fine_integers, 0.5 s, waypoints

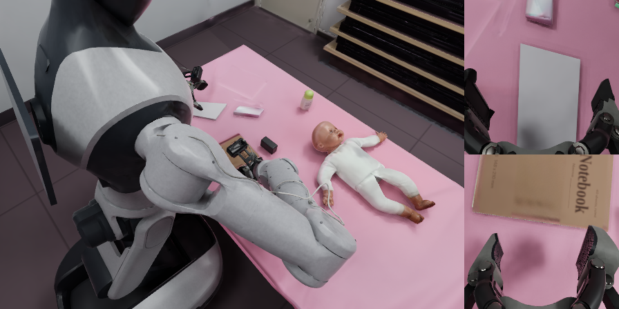R 284 -72 64, 2 74 -67, 99 5 9, 89. L 374 309 81, 66 -52 -53, -68 -72 -14, 117. Camera -83 -490 900, 36 47 -81, 79 -61 0
28389,-7244,6412,-16680,-18281,-8297,8891,37426,30862,8064,23409,-10359,13650,11676

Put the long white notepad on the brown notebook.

28384,-7239,6414,-16685,-18282,-8294,8978,36743,31607,7993,23379,-10265,13832,11754
